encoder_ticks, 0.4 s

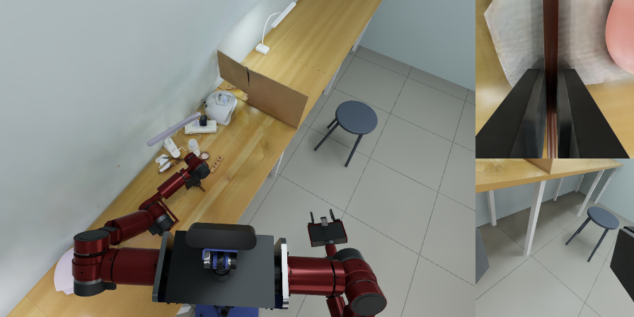R joints 52 -93 77 117 -51 -14 -154, 293 -424 135, 94 2 -35, 12 -95 27, 77. L joints -124 -111 130 -59 -8 97 -92, 465 188 18, -1 0 -100, 73 -68 -1, 6. Camera -81 -31 1326, 48 1 -88, 5 -100 2
2644,995,2921,3374,1468,1887,300,77,642,789,3525,1381,1961,3151,1007,6

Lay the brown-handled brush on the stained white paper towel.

2644,995,2921,3374,1468,1887,300,77,642,789,3525,1381,1961,3151,1007,19
